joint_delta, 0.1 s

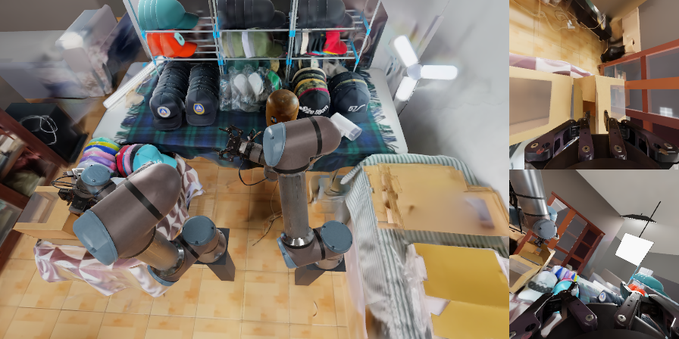R joints 107 -59 128 -254 -37 154, 383 232 253, 34 94 4, 80 -31 51, 88. L joints 141 -92 137 -171 -61 60, 96 790 167, -5 71 -71, 0 71 71, 31. Camera -280 6 1073, 53 5 -85, 5 -100 -3

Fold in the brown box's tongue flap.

L496500509491501498499
